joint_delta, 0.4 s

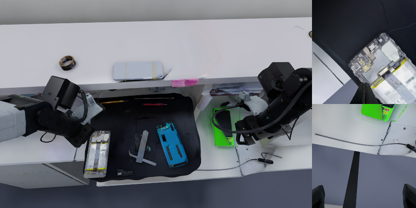R joints -1 84 58 -65 0 -13, 237 -315 102, -1 0 -100, 21 -98 0, 82. L joints -18 92 51 -34 5 23, 298 194 52, 23 -17 -96, -67 -74 -3, 1. Camera 55 -1 570, 56 -6 -83, -6 -100 3

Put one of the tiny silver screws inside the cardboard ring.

R500500500500500500499 L512418544388489502499
